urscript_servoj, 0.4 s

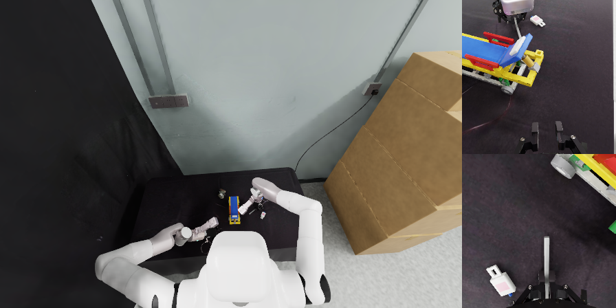R joints 86 22 -119 -62 13 3 59, 489 -167 12, 0 0 -100, 83 55 0, 5. L joints -71 64 114 -110 -53 5 -12, 336 80 53, 25 -73 -64, -94 -33 0, 24. Camera -58 14 1181, 67 -3 -74, -7 -100 -3
servoj([1.4981, 0.3917, -2.0762, -1.0757, 0.2225, 0.0522, 1.0214]) # right
rq_move(236) # right
servoj([-1.2355, 1.1130, 1.9846, -1.9184, -0.9175, 0.0812, -0.2047]) # left
rq_move(169) # left

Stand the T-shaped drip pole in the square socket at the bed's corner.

servoj([1.5762, 0.4340, -2.0616, -1.1544, 0.2378, 0.0762, 1.0753]) # right
rq_move(255) # right
rq_move(170) # left
